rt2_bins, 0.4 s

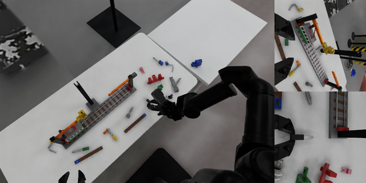R 437 -298 30, 62 -1 -78, -2 -100 0, 13. L 394 228 270, 67 -49 -56, -59 -81 1, 38. Camera 242 6 1053, 28 -27 -92, -69 -72 0

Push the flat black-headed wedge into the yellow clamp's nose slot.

0 125 128 150 128 128 128 255 128 128 128 128 128 128 139
